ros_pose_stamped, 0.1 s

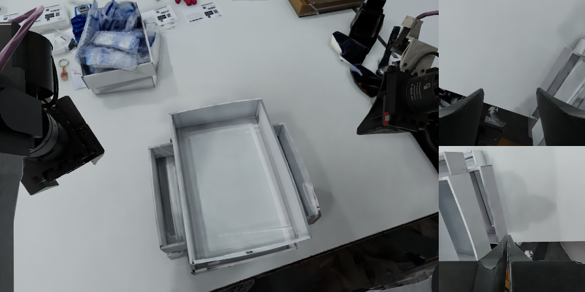R 310 -311 268, 47 24 -85, -22 -90 -37, 0. L 360 201 286, 41 21 -89, 38 -93 -5, 61. Camera 112 20 703, 46 -13 -88, -27 -96 0
right_pose: {position: {x: 0.3102, y: -0.3111, z: 0.2680}, orientation: {x: -0.949, y: 0.154, z: -0.223, w: 0.161}}
right_gripper: {position: 0.0000}
left_pose: {position: {x: 0.3604, y: 0.2010, z: 0.2861}, orientation: {x: -0.954, y: -0.181, z: -0.228, w: 0.069}}
left_gripper: {position: 0.0608}

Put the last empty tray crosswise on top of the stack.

right_pose: {position: {x: 0.3101, y: -0.3111, z: 0.2681}, orientation: {x: -0.949, y: 0.154, z: -0.223, w: 0.161}}
left_pose: {position: {x: 0.3624, y: 0.2115, z: 0.2997}, orientation: {x: -0.942, y: -0.213, z: -0.253, w: 0.059}}
left_gripper: {position: 0.0606}
